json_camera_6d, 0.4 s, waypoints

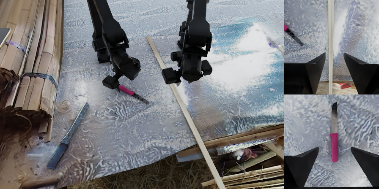R -77 -47 862, 13 68 72, -58 64 -50, 86. L 171 -49 788, 0 53 85, 96 -23 14, 48. Camera 690, 0 -62 -78
{"right": {"position": [-0.077, -0.047, 0.862], "rotation": [0.800, 0.357, -0.482, -0.585, 0.641, -0.497], "gripper": 0.086}, "left": {"position": [0.171, -0.049, 0.788], "rotation": [-0.271, -0.813, 0.515, 0.963, -0.231, 0.142], "gripper": 0.048}}

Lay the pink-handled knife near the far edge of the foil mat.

{"right": {"position": [-0.079, -0.023, 0.889], "rotation": [0.807, 0.350, -0.476, -0.576, 0.645, -0.502], "gripper": 0.049}, "left": {"position": [0.171, -0.049, 0.788], "rotation": [-0.271, -0.814, 0.515, 0.963, -0.230, 0.142], "gripper": 0.048}}
